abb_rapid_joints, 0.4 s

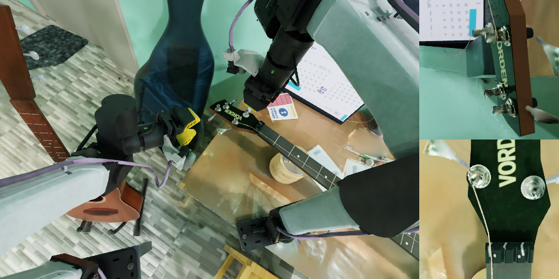R joints 4 95 94 -88 -1 -37, 292 -208 198, 2 2 -100, 65 -76 -1, 22. L joints -29 90 35 32 45 97, 282 -55 134, 23 -93 -28, -24 23 -94, 45. Camera 60 -3 564, 38 -18 -91, -21 -97 10
T_ROB_R: MoveAbsJ [3.6,94.7,94.5,-88.4,-1.5,-36.6], vmax, fine, tool0;
T_ROB_R: g_MoveTo 21.7;
T_ROB_L: MoveAbsJ [-28.6,90.5,34.5,32.2,44.7,96.9], vmax, fine, tool0;
T_ROB_L: g_MoveTo 44.7;

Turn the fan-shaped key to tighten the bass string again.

T_ROB_R: g_MoveTo 22.8;
T_ROB_L: MoveAbsJ [-27.3,86.9,36.6,16.4,44.6,94.7], vmax, fine, tool0;
T_ROB_L: g_MoveTo 44.4;
